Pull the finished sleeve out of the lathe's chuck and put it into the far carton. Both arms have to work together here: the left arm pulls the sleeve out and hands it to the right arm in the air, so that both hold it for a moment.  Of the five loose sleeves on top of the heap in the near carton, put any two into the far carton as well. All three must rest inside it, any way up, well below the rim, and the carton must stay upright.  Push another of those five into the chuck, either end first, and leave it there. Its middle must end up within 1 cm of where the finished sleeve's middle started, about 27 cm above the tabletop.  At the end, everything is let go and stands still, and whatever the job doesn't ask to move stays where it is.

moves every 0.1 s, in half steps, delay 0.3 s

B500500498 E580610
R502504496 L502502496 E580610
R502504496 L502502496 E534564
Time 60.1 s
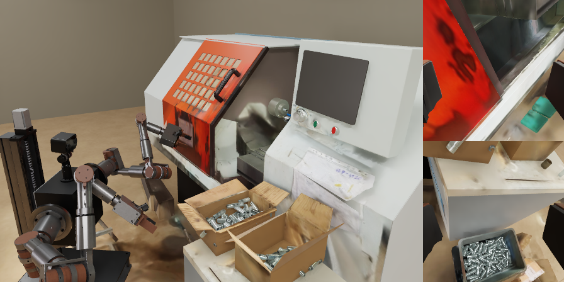C520 R450673511579561493521463409071e401683465 L468670719593536491479531407072e421696674 E502509

R502502498 E505515
L501502496
hold
R500488498e498488498 L500488498e500486500
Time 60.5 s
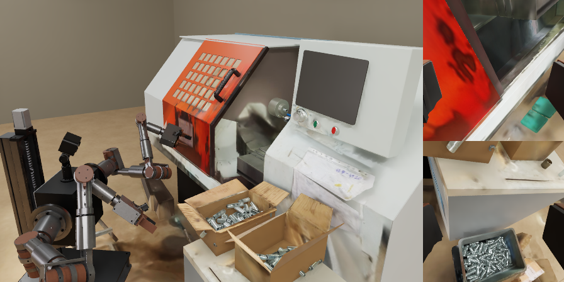C520 R450673511578562493521463409071e401683465 L468670719593536491479531407072e421695674 E516528

R500474498e500474498 L502472500e500472500
R498468500e502466498 L502468498e500466498
R500466500e505464497 L500468498e501466496
R500466500e507462495 L500468498e505464497
R500466500e507458493 L500466498e505462497
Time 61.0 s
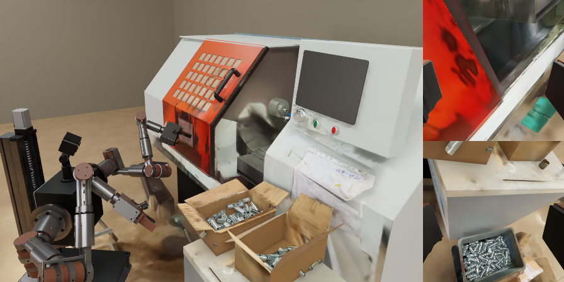C520 R449670510578562492520463409071e400680465 L468666719593536491478532408072e421692674 E516528

R500482500e509474494 L500482498e505476495
R500478498e509472494 L500478498e505472497
R500472498e509464494 L500472498e505468497
R500480500e509472494 L500480498e505474497
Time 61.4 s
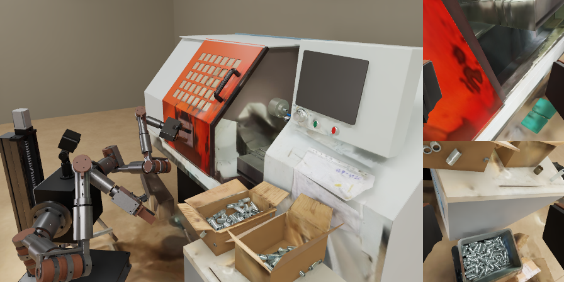C520 R449663511578562492520463409071e399674465 L468660718593536491478532408072e421686674 E516528

R500478500e507474495 L500480498e503476496
R500472498e507466495 L502472498e503468496
R500482500e509476494 L500482498e505478497
R502480500e509472494 L500480498e505474497
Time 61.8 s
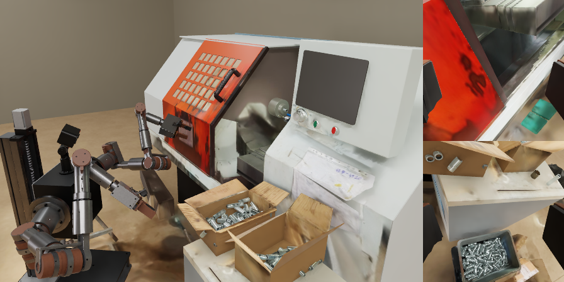C520 R449658511578562492521463410071e400669465 L468655719593536491478531408072e421681674 E516528

R500472500e507466493 L502474498e503468496
R500466498e507460493 L500466498e503460496
R500480498e509474494 L500482498e505476497
R500478500e509472494 L502478498e505474497
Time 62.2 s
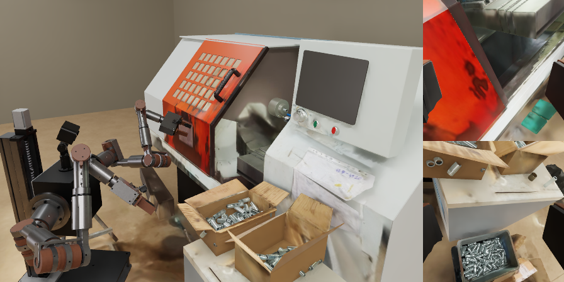C520 R449654511578562492521463410071e400665465 L468651719593536491478532408072e421677674 E516528

R500472500e509464494 L500472498e505466497
R500482500e512474492 L500482498e505476495
R500480500e512470492 L500480500e505472495
R500486500e512478492 L500488498e505480495
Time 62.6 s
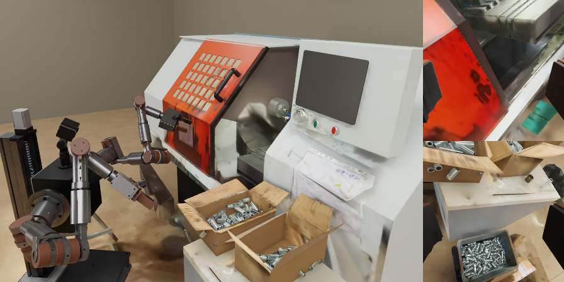C520 R449648510578562492520463409071e399660465 L468645718593536491478532408072e420672674 E516528

R500478498e509472494 L502480498e505474497
R500472498e509466494 L500472498e505466497
R500480498e509472494 L500480498e505474497
R500480500e507474495 L500478498e505476497
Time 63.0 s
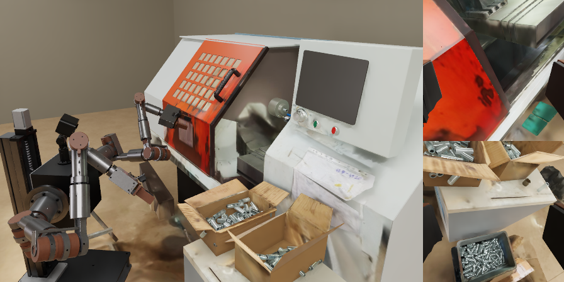C520 R449644511578562492521462410071e399655466 L468641719593536491479531408072e421668674 E516528

R500472500e507466495 L500472498e503468496
R500480500e507474493 L500482498e505478497
R502480498e509472494 L502480498e505474497
R500472498e509466494 L502474500e503468496
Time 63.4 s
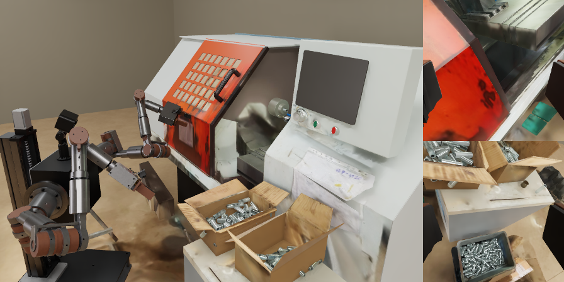C520 R449640511578562492521463410071e400651465 L468637719593536491479531408072e421663674 E516528

R500464500e507458495 L500466498e503460496
R500466500e507460495 L500464498e503462496
R500468500e507462493 L500468498e505464497
R500464500e507458493 L500466498e505462497
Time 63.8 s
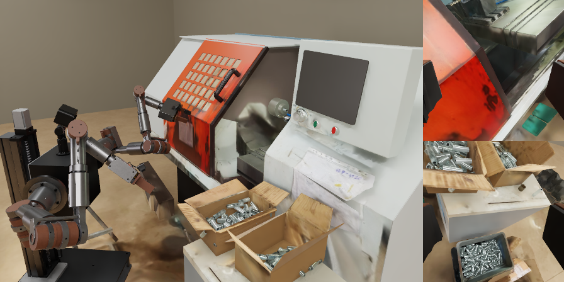C520 R449634511578562493521463410071e400645465 L468631719593536491479531407072e421658674 E516528

R498480498e509474494 L500482498e505476495
R500480498e511472494 L502478498e505474495
R502472500e509466494 L502472498e505468497
R502478500e509472494 L500480498e505474497
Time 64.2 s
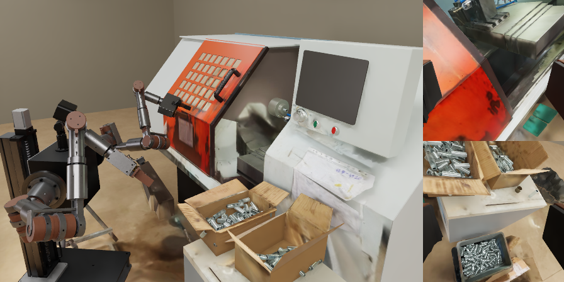C520 R449628511578562492520463409071e399639465 L468625719593536491478532408072e421651674 E516528

R498480500e510474492 L500482498e505476495
R500486498e512478492 L500486498e505480495
R500480498e510472492 L500480498e505474495
R500488500e510478492 L500486498e505480497
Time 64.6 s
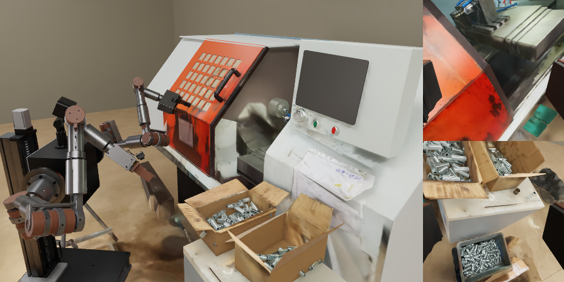C520 R449623511578562492520463409071e399635465 L468620718593536491478532408072e420647674 E516528

R500480500e509472494 L500478498e505474497
R500472500e509466494 L502472498e505468497
R502464498e507460495 L502466498e503462496
R500480498e509474494 L500482498e503476494
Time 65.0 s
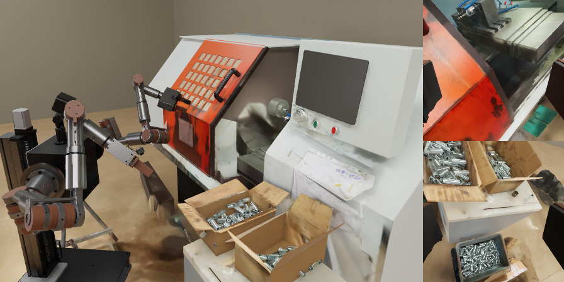C520 R449620511579561492521462410071e400631466 L468617719593536491479532408072e421643674 E516528

R500480500e509472494 L500480498e505474497
R500472500e509464494 L500474498e505468497
R500464498e507458493 L502464498e503460496
R500466498e507460495 L500464498e503460496
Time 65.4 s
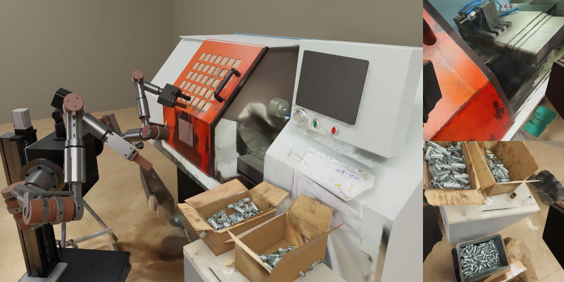C520 R449614511578561492521463410071e400626466 L468612719593536491478532408072e421638674 E516528

R500468500e509462494 L500468498e505462497
R500480500e509472494 L502480498e505474497
R500480500e507474495 L500480500e505476497
R500472498e507468495 L500472498e503468496
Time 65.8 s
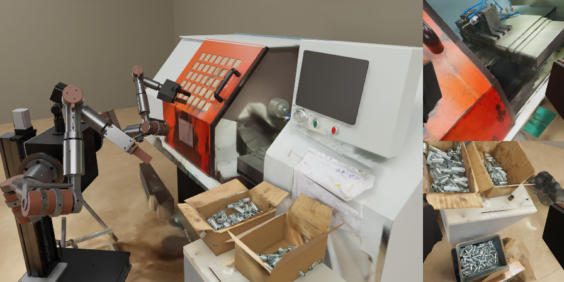C520 R449608511579561493521463410071e400620465 L468605719593536491479532408072e421632674 E516528

R500480500e509474494 L500482498e505478497
R502480500e507472493 L500480498e505474497
R500472500e507466493 L500472498e503468496
R500464498e507460495 L502466498e503462496
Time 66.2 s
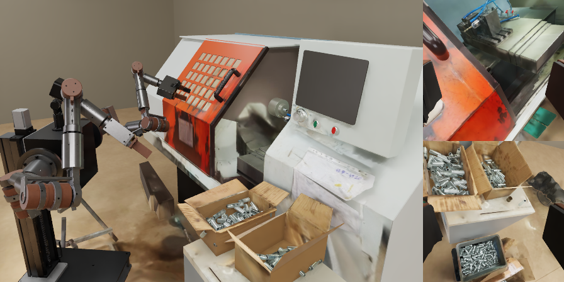C520 R449603511578562493520463409071e400615465 L468600719593536491478532408072e421626674 E516528

R500482498e509474494 L500482498e505476497
R500482500e509472494 L500478498e505474497
R500472500e507466497 L502470498e502466498
R500466500e507462495 L500468498e503464496
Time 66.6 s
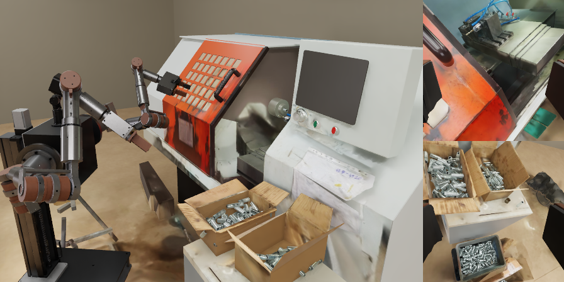C520 R449598511579561492521463410071e399609465 L468595719593536491479531408072e421621674 E516528

R500480500e509474494 L500482500e505476497
R500478498e509472494 L500480498e505474497
R500472500e509464494 L500472498e505468495
R500480500e507472493 L502480498e503474496
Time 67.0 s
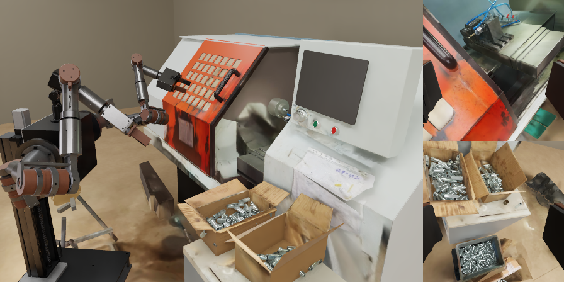C520 R449593511578562492520463409071e399604465 L468590718593536491478532408072e421616674 E516528

R500480498e507474495 L502480498e503476496
R502472498e507468495 L500472498e503468496
R502466500e505460495 L500466498e502462498
R498476500e507470495 L500476498e505472497
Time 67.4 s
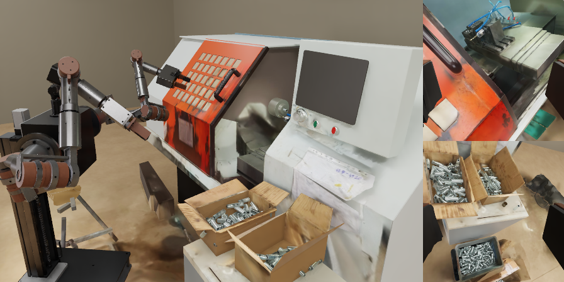C520 R449588511579561493521462410071e400600465 L468586719593536491479531407072e421612674 E516528

R500486498e509482496 L500488498e503484496
Re509492496 Le503494496
Re507494493 Le505496497
Re507494493 Le505496497
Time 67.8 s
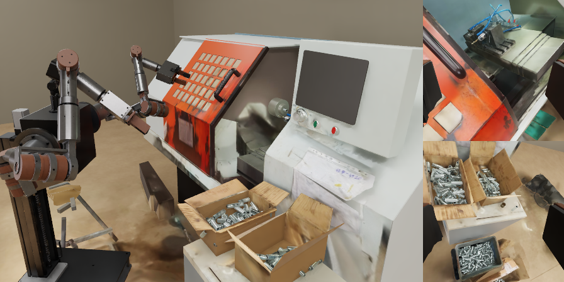C520 R449583511578562492520463409071e400595465 L468580719593536491479531408072e421607674 E516528

Re507494493 Le505496497
Re509494494
Re509494494
Re509494494
Re509494494
B505500499
B510500498
B515500497
B518500496
B519500495
B519500495
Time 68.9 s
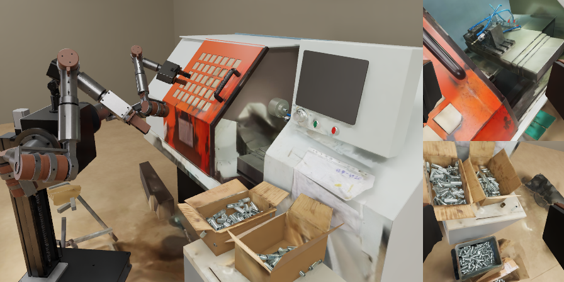C520 R450583510578562492520463409071e400594465 L469580718593536491478531408072e422606674 E516528

B519500495
B519500495
B519500496
B519500496
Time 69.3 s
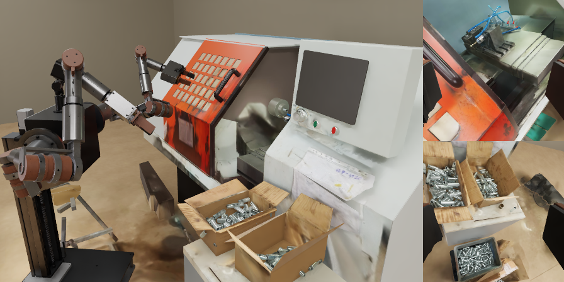C520 R454583509578562491519463409071e404594464 L475580716593536490478532408072e427606673 E516528

B519500495
B519500495
B520500495
B520500495
